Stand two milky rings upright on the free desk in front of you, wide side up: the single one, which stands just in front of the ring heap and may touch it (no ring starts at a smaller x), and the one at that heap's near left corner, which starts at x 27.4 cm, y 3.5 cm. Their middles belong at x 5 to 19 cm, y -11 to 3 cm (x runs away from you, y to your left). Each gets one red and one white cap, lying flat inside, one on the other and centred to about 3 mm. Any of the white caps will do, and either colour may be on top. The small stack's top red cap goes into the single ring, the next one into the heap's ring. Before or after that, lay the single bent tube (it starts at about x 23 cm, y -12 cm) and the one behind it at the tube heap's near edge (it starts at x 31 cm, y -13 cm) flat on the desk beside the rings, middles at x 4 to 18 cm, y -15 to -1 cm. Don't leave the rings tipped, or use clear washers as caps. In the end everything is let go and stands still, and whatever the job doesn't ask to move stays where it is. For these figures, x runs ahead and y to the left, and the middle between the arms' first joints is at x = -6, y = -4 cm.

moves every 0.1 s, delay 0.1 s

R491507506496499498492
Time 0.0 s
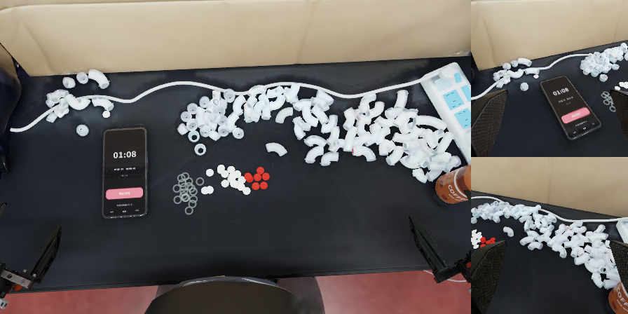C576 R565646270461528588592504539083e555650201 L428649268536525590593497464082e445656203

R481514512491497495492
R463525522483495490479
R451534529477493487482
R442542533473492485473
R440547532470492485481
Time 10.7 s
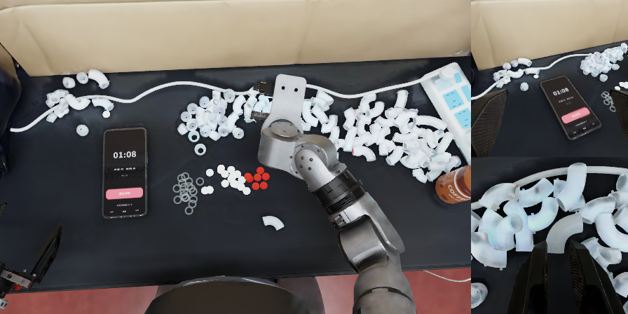C576 R519687317511582556598499482015e544650256 L428649268536525590593497464082e445656203

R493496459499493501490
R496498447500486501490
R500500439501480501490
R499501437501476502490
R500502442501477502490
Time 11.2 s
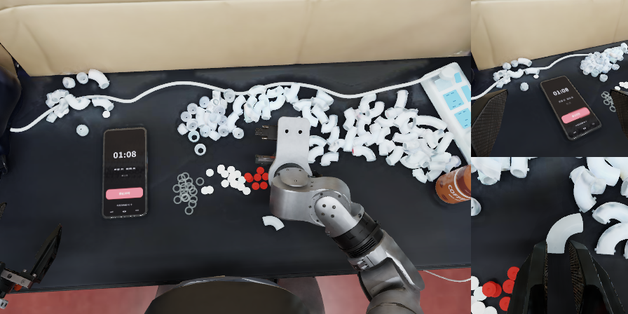C576 R520687296503583556600498497015e552654243 L428649268536525590593497464082e445656203

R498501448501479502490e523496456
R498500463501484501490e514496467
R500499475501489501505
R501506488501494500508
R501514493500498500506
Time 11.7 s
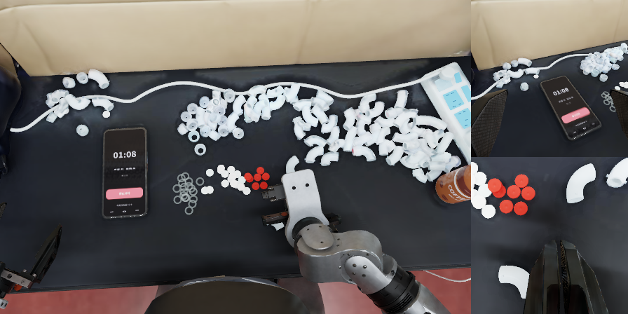C576 R520688278487582555598501522003e561653228 L428649268536526590593497464082e445656203

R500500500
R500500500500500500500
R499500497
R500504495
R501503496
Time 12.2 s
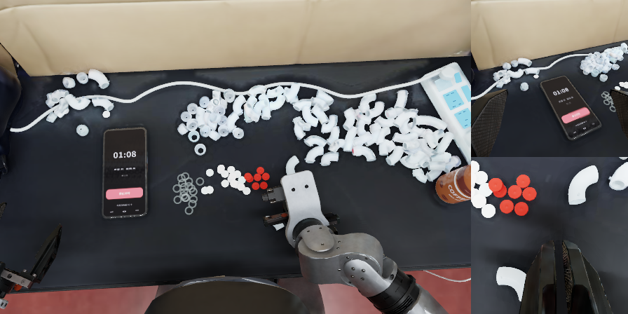C576 R520689279486581557597500524005e562653227 L428649268536526590593497464082e445656203

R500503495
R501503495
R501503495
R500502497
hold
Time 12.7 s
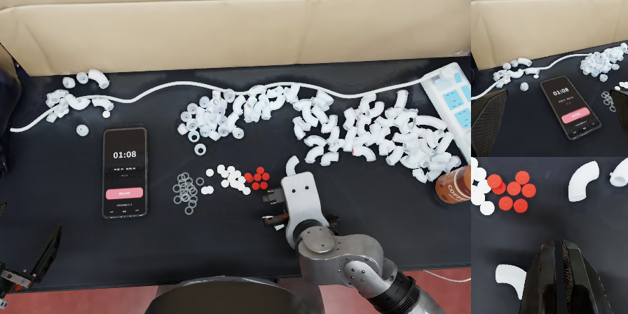C576 R520689278486581556597500523005e561653227 L428649268536526590593497464082e445656203

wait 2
R500493499
R500485499
R500487506499507500505
R502493513499514500505
R503499520498522501510
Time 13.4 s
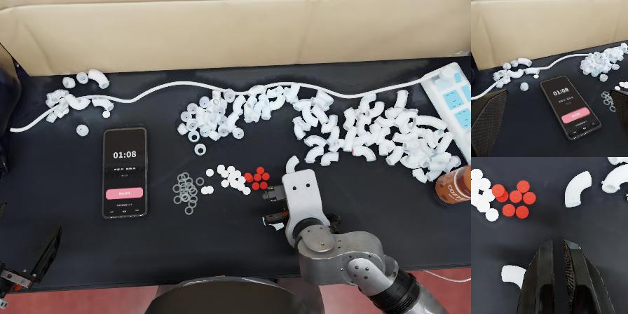C576 R520686280489581557598500519008e560654229 L428649268536526590593497464082e445656203

R506500524498527500508
R506500520498524500507
R507501514498518499500
R506501508499510498500
R503500505499505499500
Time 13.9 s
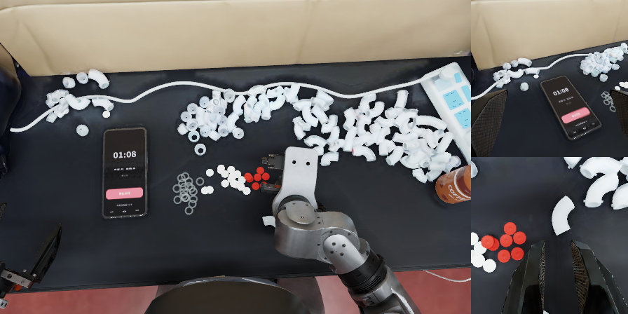C576 R520685287506583556599501488019e551658234 L428649268536526590593497464082e445656203

R503500503
R501499502
R500499502
R500499502
hold
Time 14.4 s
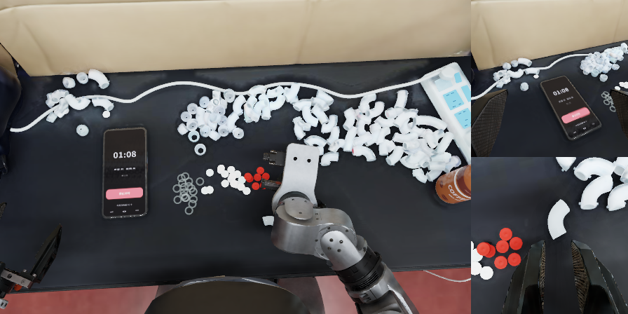C576 R521685288508583555599500485019e550658235 L428649268536526590593497464082e445656203

hold
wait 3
R501506504
R501513508
R502517511
R503517512
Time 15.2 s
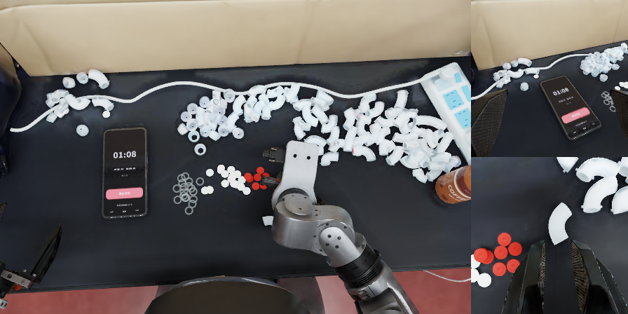C576 R522688290508583555599501484019e550658235 L428649268536526590593497464082e445656203

R501513509
R501510506
R500505502
R500502501
hold
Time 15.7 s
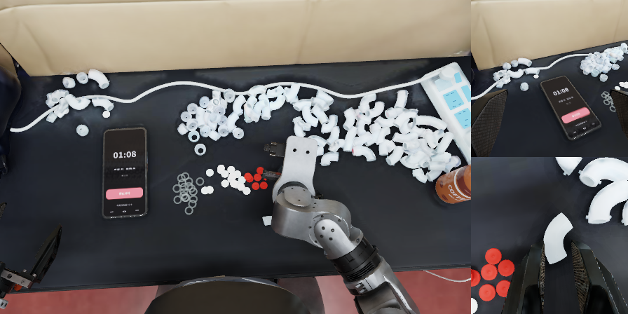C576 R522693293509583555599500484019e550658236 L428649268536526590593497464082e445656203

hold
R500500500501499500488
R500500500501499500488
R499491500501499500494
R499482500500499500494
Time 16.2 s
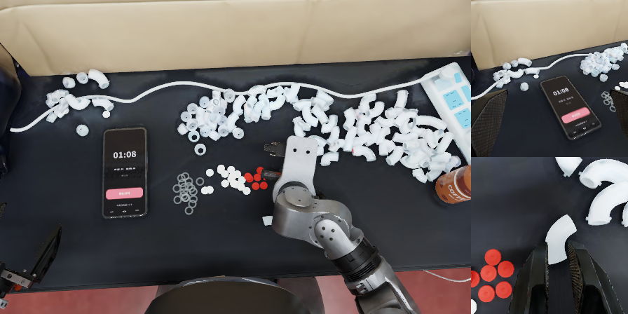C576 R522692293508583556599500485014e550658236 L428649268536526590593497464082e445656203

R499485490500492500494
R499494480499486500490
R498499469499478501490
R494500463500472502490
R493499468500475502490
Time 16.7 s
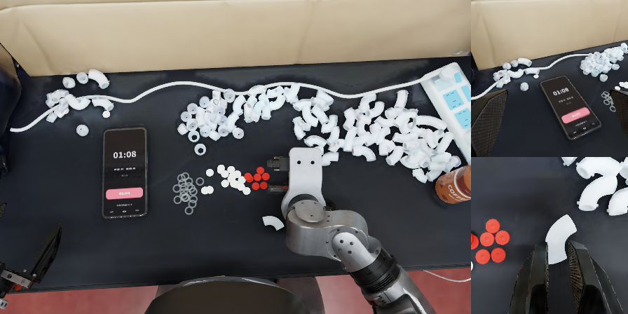C576 R524689286500583556600499502014e556656233 L428649268536526590593497464082e445656203

R492498477500481502490
R495505489501490501490
R498514494500496500490
R499513498
R501510499
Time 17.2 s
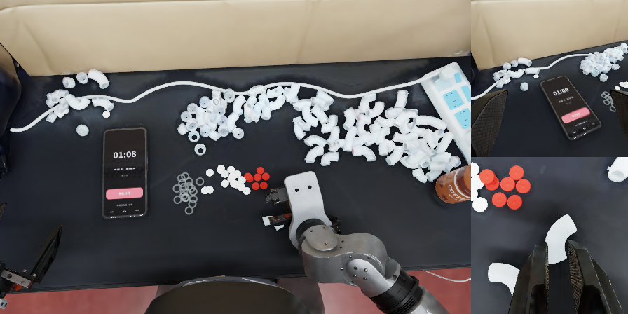C576 R521691278486582555597501523014e562652226 L428649268536526590593497464082e445656203

R501506498
R501504498
R501502498
R501502498
R501502498
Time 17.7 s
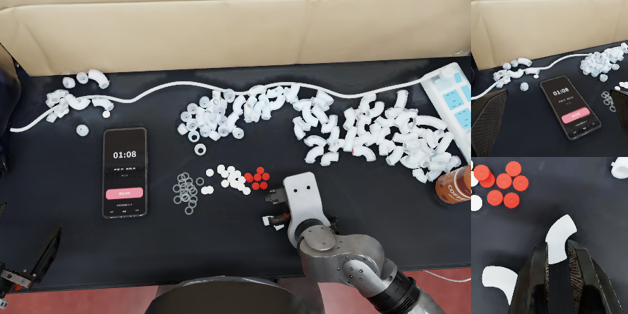C576 R521692278486582555597501523014e562653226 L428649268536526590593497464082e445656203

R501502498
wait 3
R501501499500500500514 L508505504498505504495
R501500499500500500509 L516509509496510509495
R501487500500500500505 L530518517491520517486
R499474499 L540524522488527522488e471484503
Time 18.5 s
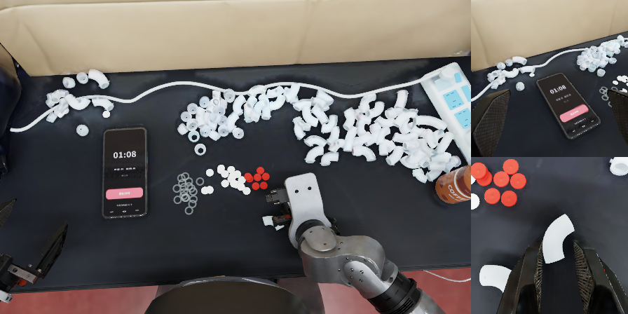C576 R522692278487583555597500522023e563652225 L432651270541531586590501457075e443655204

R506473499501498501500 L548530526486532526481e462479513
R515481498502496502500 L552533527486534526486
R531483497503494502500 L554534527486534526481
R537480498505492503500 L552536525484533527487
R538477502508493503500 L549539524483532528481
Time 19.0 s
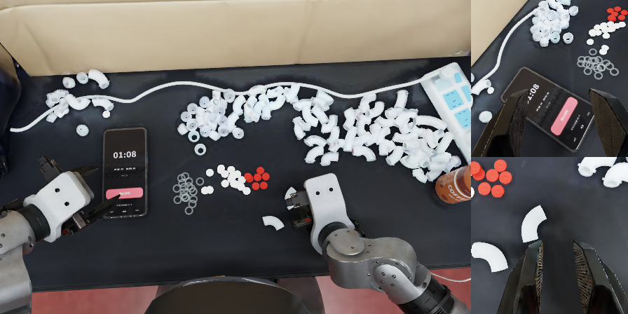C576 R530685275484583553596501528023e569645223 L453663283556566550552519416044e429647217

R534476507510493503500 L547541522482531529487
R526479510509495502500 L544543520481530529482
R520482510508496501500 L541544518481530530487
R512488510506499501500 L529541513484526528487
R507493507504500499500 L518534511488522525492e541483543
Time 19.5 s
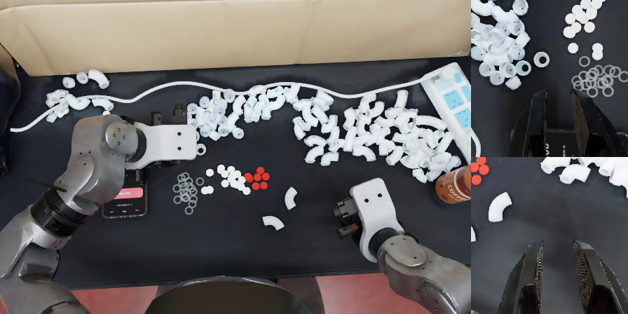C576 R542679274476579556593503536023e576630213 L476677294538592506497508400015e433638253

R504495506503500499500 L507526510494512515500e526488524
R503497504 L505521509498504507500
R503497504 L503511506
R503497504 L504500507
R502498503 L502495506
